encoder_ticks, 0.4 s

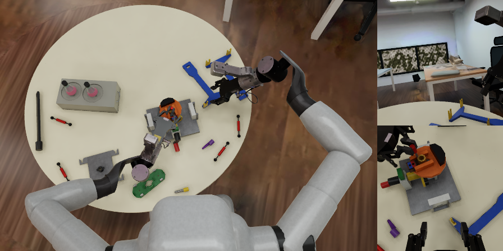R joints 87 47 -93 -73 50 21 60, 520 -137 193, 10 66 -74, 99 -17 -1, 51. L joints -53 47 101 -107 -46 -25 45, 479 33 181, 86 -50 6, -50 -86 -9, 10. Camera 63 -4 1176, 33 -2 -94, -11 -99 -2
3034,2581,988,1220,2612,2282,2733,51,1441,2584,3195,836,1530,1760,2560,10

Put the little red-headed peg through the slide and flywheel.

3034,2581,988,1220,2612,2282,2733,51,1468,2571,3182,803,1485,1779,2606,0
